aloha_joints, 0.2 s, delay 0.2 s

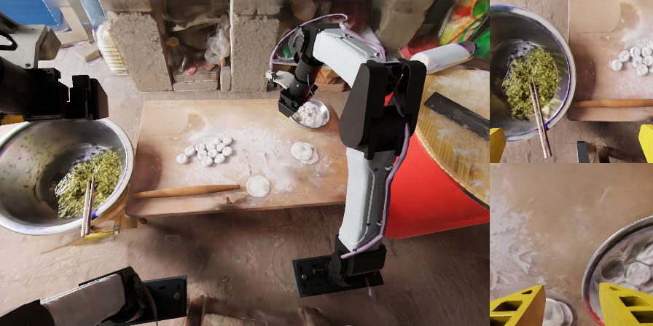R joints 3 131 116 -71 -1 -38, 462 -207 87, 7 2 -100, 66 -75 3, 38. L joints 12 77 97 -84 6 11, 273 272 314, 44 -1 -90, 1 -100 1, 94. Camera -10 39 601, 49 -13 -86, -13 -99 7
[0.218, 1.347, 1.692, -1.466, 0.108, 0.183, 1.00, 0.048, 2.289, 2.026, -1.239, -0.016, -0.672, 0.40]

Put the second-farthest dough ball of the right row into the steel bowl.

[0.218, 1.347, 1.692, -1.466, 0.108, 0.183, 1.00, 0.173, 2.218, 1.880, -1.190, -0.006, -0.826, 0.40]
